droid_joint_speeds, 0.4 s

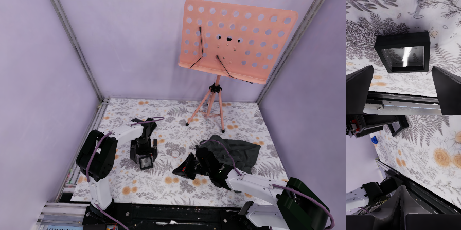R joints 46 76 31 6 -15 79, 183 7 114, 33 74 -58, -24 -53 -81, 0. L joints -29 110 73 -60 -1 -33, 263 176 39, -5 4 -100, 15 -99 -4, 84. Camera -105 18 875, 64 2 -77, 4 -100 1

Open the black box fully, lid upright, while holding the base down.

[0.00, 0.00, 0.00, 0.00, 0.00, 0.00, 1.00, -0.13, 0.16, 0.21, -0.15, -0.05, 0.58, 0.00]
